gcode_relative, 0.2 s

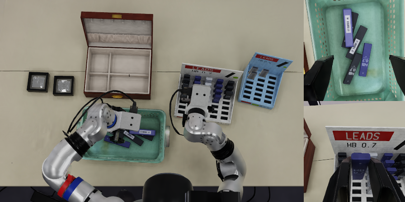R 389 -96 183, 89 -10 -44, -11 -99 0, 19. L 266 125 131, -5 -36 -93, -99 11 1, 69. Camera 1 35 1367, 28 1 -96, 3 -100 0

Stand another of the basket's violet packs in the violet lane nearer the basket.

T1 G91 G1 X-0.2 Y-0.2 Z0.9 A0.0 B0.0 C0.0 S6.0
T2 G91 G1 X0.0 Y0.0 Z0.0 A0.0 B0.0 C0.0 S70.1
